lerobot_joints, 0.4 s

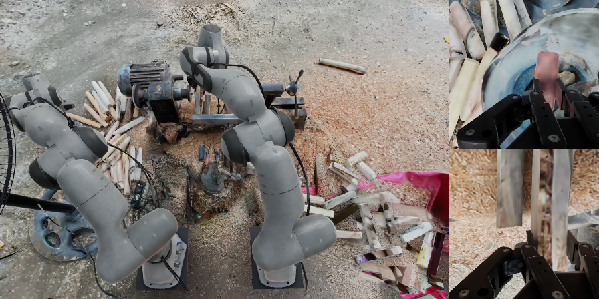R joints 20 53 0 -62 16 111 16, 693 90 213, -13 23 -96, 3 97 23, 37. L joints 40 59 0 -62 15 98 39, 473 701 126, -44 -5 -89, 4 100 -8, 20. Camera -35 -33 1245, 38 0 -92, -1 -100 -1
{"right_j1.pos": 19.9, "right_j2.pos": 52.5, "right_j3.pos": 0.1, "right_j4.pos": -62.4, "right_j5.pos": 16.2, "right_j6.pos": 111.3, "right_j7.pos": 15.5, "right_grip.pos": 43, "left_j1.pos": 39.8, "left_j2.pos": 59.1, "left_j3.pos": -0.4, "left_j4.pos": -62.1, "left_j5.pos": 14.6, "left_j6.pos": 97.6, "left_j7.pos": 39.0, "left_grip.pos": 22}

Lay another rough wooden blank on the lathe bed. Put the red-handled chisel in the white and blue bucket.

{"right_j1.pos": 20.1, "right_j2.pos": 53.4, "right_j3.pos": 0.3, "right_j4.pos": -62.6, "right_j5.pos": 16.4, "right_j6.pos": 112.5, "right_j7.pos": 15.5, "right_grip.pos": 0, "left_j1.pos": 39.8, "left_j2.pos": 62.6, "left_j3.pos": -0.3, "left_j4.pos": -61.0, "left_j5.pos": 14.7, "left_j6.pos": 100.1, "left_j7.pos": 38.3, "left_grip.pos": 0}
